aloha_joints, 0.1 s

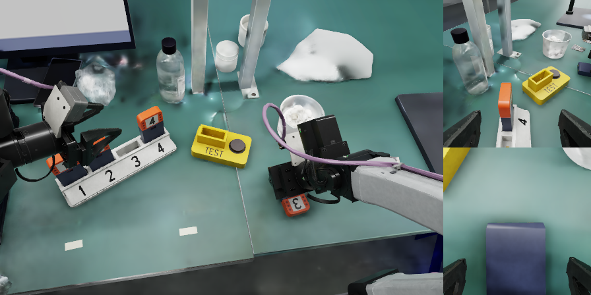R joints 10 82 34 -17 0 1, 290 -258 43, 42 7 -90, 16 -99 0, 78. L joints -11 89 44 21 48 19, 371 110 200, 46 -84 -28, -88 -48 -1, 60. Camera -1 -1 707, 49 -15 -86, -16 -98 8
[-0.198, 1.553, 0.775, 0.359, 0.829, 0.326, 0.67, 0.182, 1.425, 0.593, -0.294, 0.003, 0.017, 0.87]

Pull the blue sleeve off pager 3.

[-0.197, 1.553, 0.777, 0.352, 0.828, 0.325, 0.66, 0.184, 1.437, 0.597, -0.282, 0.004, 0.019, 0.87]
